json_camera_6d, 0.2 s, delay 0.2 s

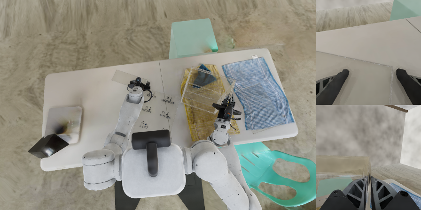R 391 -65 1058, 35 -90 27, 94 32 -13, 3. L -119 -173 1411, 7 -51 86, 100 10 -2, 82. Camera 1291, -1 -32 -95
{"right": {"position": [0.391, -0.065, 1.058], "rotation": [-0.034, -0.295, -0.955, 0.938, 0.321, -0.133], "gripper": 0.003}, "left": {"position": [-0.119, -0.173, 1.411], "rotation": [0.072, -0.854, -0.515, 0.995, 0.095, -0.020], "gripper": 0.082}}

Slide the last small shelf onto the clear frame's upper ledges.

{"right": {"position": [0.391, -0.065, 1.058], "rotation": [-0.036, -0.293, -0.955, 0.938, 0.319, -0.133], "gripper": 0.000}, "left": {"position": [-0.139, -0.167, 1.413], "rotation": [0.073, -0.858, -0.509, 0.995, 0.095, -0.018], "gripper": 0.082}}
